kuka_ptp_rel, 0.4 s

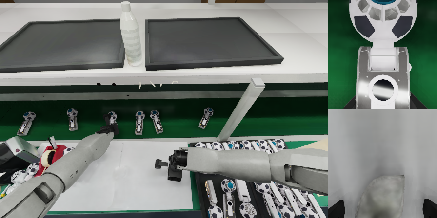R joints -50 -30 100 90 -31 -54 17, 404 13 17, 2 14 -99, 100 -9 1, 75. L joints 26 39 -51 -59 72 12 -23, 687 410 10, 68 16 -71, 23 -97 0, 42. Torso joints -170. Base. Camera 160 59 862, 63 0 -78, 0 -100 0

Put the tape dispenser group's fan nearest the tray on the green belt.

R: PTP_REL {A1 1.41, A2 0.04, A3 -1.51, A4 -0.18, A5 2.62, A6 0.00, A7 1.54}
R: GRIP(75.8)
L: PTP_REL {A1 0.13, A2 -0.16, A3 -0.07, A4 0.26, A5 -0.11, A6 -0.20, A7 0.13}
L: GRIP(38.2)
